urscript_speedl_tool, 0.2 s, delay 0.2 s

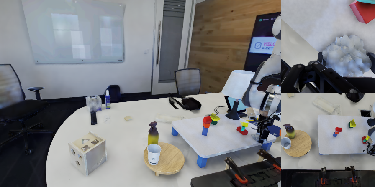R 753 555 759, 0 100 0, 47 0 88, 77. Camera 662, 1 34 94, 100 -3 0

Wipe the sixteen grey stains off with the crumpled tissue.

speedl(in_tool([-0.017, 0.072, -0.002, 0.00, 0.00, -0.65]), a=5)
rq_move(148)
